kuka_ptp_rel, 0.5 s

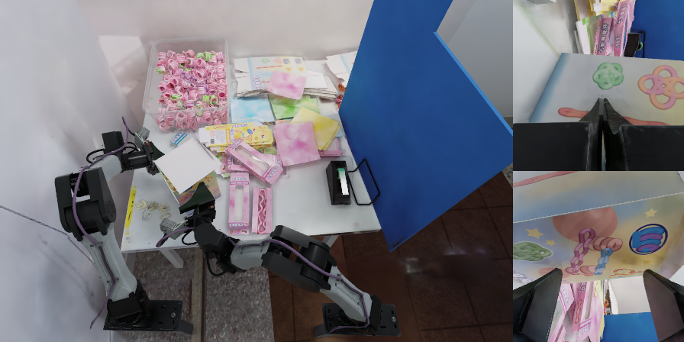R joints 69 133 75 57 40 -78, 327 167 133, 87 49 -2, 11 -16 98, 87. L joints 17 126 84 -15 68 -24, 468 279 99, 46 -83 -32, -1 -37 93, 0. Camera -82 -12 925, 53 1 -85, 2 -100 0

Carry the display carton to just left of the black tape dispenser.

R: PTP_REL {A1 -0.14, A2 1.76, A3 3.48, A4 -1.72, A5 -0.24, A6 -0.14}
L: PTP_REL {A1 0.04, A2 -2.08, A3 -3.37, A4 1.42, A5 0.26, A6 -0.23}
